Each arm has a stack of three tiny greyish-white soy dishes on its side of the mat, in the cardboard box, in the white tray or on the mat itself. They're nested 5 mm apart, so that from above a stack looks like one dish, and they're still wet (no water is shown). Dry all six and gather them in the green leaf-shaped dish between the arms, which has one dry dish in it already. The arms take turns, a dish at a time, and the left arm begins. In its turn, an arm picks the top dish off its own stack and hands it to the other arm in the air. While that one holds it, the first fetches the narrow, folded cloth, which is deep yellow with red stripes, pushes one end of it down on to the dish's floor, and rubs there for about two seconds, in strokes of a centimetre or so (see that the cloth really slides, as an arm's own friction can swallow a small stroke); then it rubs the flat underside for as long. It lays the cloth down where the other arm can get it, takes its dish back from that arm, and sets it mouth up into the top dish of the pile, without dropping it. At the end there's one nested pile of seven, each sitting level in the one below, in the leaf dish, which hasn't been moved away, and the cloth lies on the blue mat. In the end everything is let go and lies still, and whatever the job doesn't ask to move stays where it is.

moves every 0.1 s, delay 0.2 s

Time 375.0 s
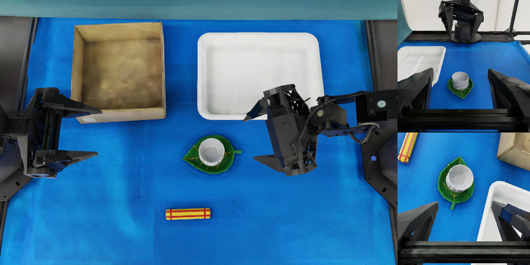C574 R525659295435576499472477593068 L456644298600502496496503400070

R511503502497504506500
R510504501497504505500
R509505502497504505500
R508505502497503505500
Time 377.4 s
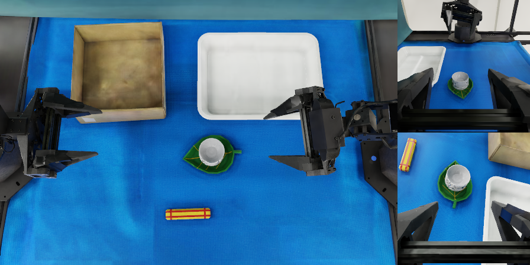C574 R533659295423564501484479596068 L456644298600502496496503400070

hold
hold
hold
hold
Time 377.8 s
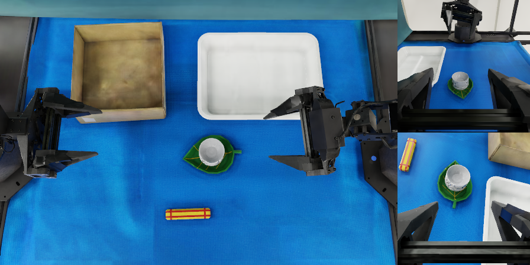C574 R533659295423564501484479596068 L456644298600502496496503400070

done
